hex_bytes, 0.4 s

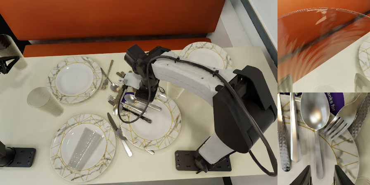R 17 609 279, -8 100 2, 33 0 94, 28. L -542 538 442, 45 41 79, 84 9 -53, 74. Camera 688, -2 90 44, 100 2 0

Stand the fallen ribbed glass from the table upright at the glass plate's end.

8068017FC800800800B7F6ED7498208638CC7E071B
